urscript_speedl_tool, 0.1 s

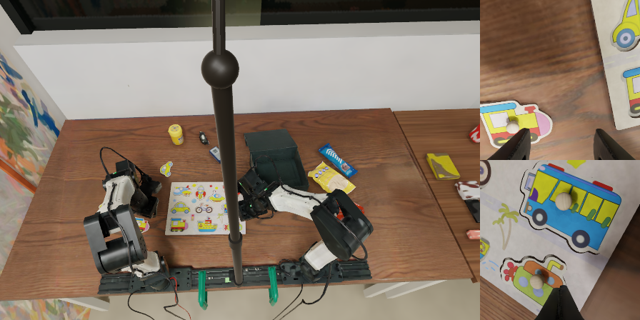R 10 946 408, -40 91 10, 85 34 40, 0. L -323 925 405, 8 100 5, 96 -6 -27, 40. Camera 997, 0 82 57, 100 0 0

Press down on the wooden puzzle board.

speedl(in_tool([-0.005, 0.024, 0.043, -0.03, -0.04, 0.04]), a=5) # right
rq_move(255) # right
speedl(in_tool([-0.068, -0.058, 0.013, 0.02, -0.22, 0.04]), a=5) # left
rq_move(142) # left
